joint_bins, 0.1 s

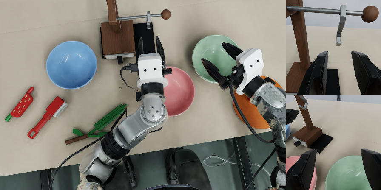R joints -20 -50 -11 -18 57 44 17, 346 -166 145, 80 52 -29, 51 -85 -12, 59. L joints -48 7 -35 -10 -38 31 58, 391 -20 164, 99 -7 -9, -7 -99 9, 30. Camera 146 27 816, 19 -2 -98, -12 -99 0

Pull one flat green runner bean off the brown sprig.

128 128 128 128 128 128 128 187 128 128 128 128 128 128 128 94
